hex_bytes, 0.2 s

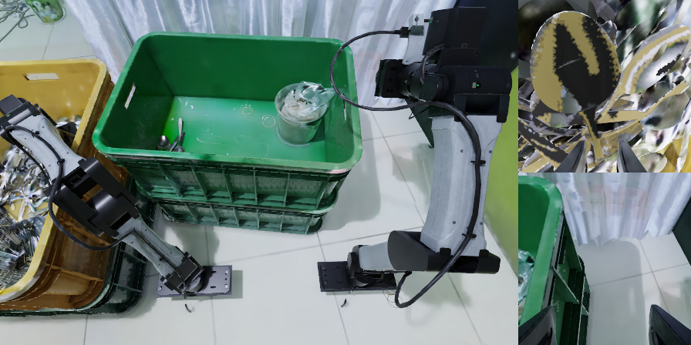R 273 419 459, 4 62 78, 100 0 -5, 59. L -503 656 442, -5 92 40, -40 -38 84, 21. Camera 941, -2 87 48, 100 2 0

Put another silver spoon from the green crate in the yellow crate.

80080080080080080063B7E78497477B181C833C70
